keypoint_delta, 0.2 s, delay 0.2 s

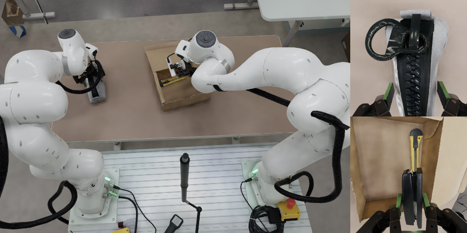R 51 1007 725, -13 95 29, -36 -32 88, 36. L -429 1101 725, 1 100 -1, 95 0 32, 81. Camera 1138, -1 90 43, 100 2 0

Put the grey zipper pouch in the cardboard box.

R501497500486488533512511470 L500500500
